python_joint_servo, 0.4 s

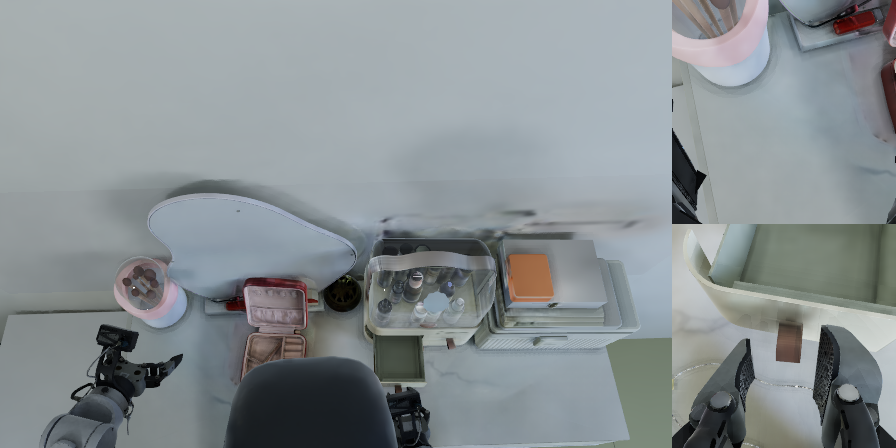R joints -139 -81 81 -129 -92 4 9, 261 -172 82, 87 15 -47, 17 -99 0, 38. L joints 109 -81 -123 -133 51 -30 -61, 353 347 202, 78 -21 -59, -25 -97 1, 121. Camera 76 -31 1299, 45 -1 -89, -3 -100 0
right.servo_j([-2.422, -1.412, 1.416, -2.251, -1.610, 0.069, 0.156])
right.gripper.move(0.038)
left.servo_j([1.898, -1.418, -2.146, -2.322, 0.899, -0.520, -1.066])
left.gripper.move(0.121)

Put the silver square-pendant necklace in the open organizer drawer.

right.servo_j([-2.517, -1.358, 1.410, -2.331, -1.656, 0.038, 0.236])
